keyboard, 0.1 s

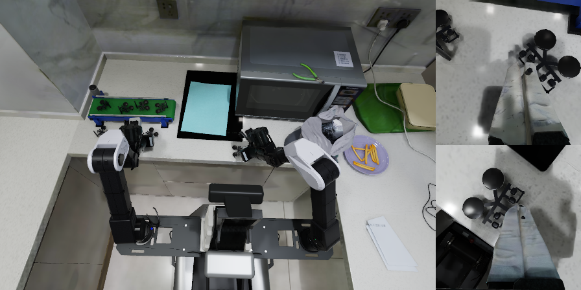R 137 922 463, -34 78 52, 85 1 53, 4. L -309 915 518, -3 64 76, 100 -3 6, 4. Camera 970, 2 89 46, 100 -2 0

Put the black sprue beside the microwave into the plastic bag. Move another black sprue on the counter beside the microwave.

R> a1 r8 x4 L> r11 w1 x4
